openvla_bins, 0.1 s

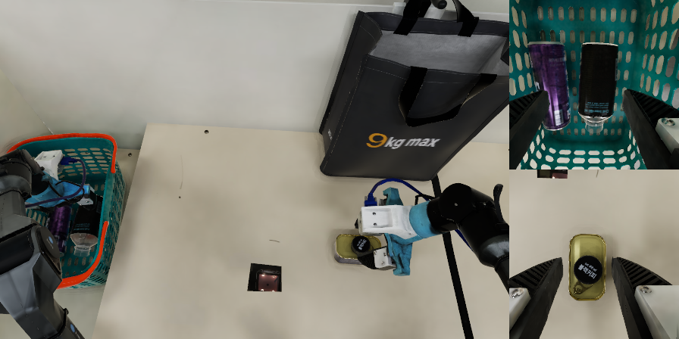R 229 150 765, -42 39 82, 5 -89 44, 56. L -466 94 919, -1 41 91, 100 -7 5, 80. Camera 974, 2 -50 -87

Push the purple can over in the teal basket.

130 127 123 132 127 129 160 127 123 118 130 124 130 223
